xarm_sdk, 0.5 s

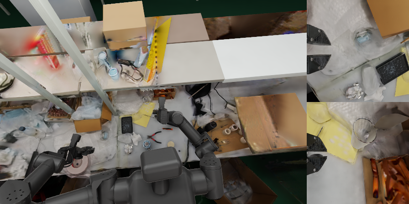R 508 -34 103, 50 19 -84, -1 -97 -23, 10. L 247 451 154, 26 -35 -90, -45 -87 21, 20. Camera 51 12 1289, 42 -2 -91, -9 -100 -2
right.set_servo_cartesian([508.2, -33.7, 102.5, -164.9, -29.0, -7.9])
right.set_gripper_position(80)
left.set_servo_cartesian([247.0, 450.6, 153.8, 166.8, -22.7, -22.3])
left.set_gripper_position(160)

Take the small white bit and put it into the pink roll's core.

right.set_servo_cartesian([484.1, 36.3, 130.8, -139.0, -32.2, -19.2])
right.set_gripper_position(3)
left.set_servo_cartesian([315.4, 312.6, 173.1, 150.3, -38.8, -10.0])
left.set_gripper_position(152)
